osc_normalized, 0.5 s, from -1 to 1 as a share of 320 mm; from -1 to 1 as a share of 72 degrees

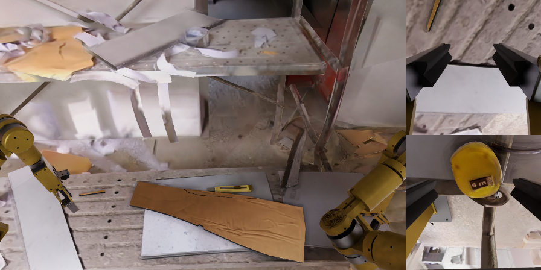R 379 -479 44, -20 6 -98, -1 -100 -6, 91. L 499 471 99, 3 -10 -99, -79 -61 3, 57. Camera -43 3 935, 72 0 -69, -1 -100 -2

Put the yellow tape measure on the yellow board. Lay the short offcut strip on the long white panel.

[0.002, 0.003, 0.000, 0.003, 0.000, -0.001, -1.00, 0.257, -0.053, -0.078, -0.030, -0.033, -0.381, 0.20]
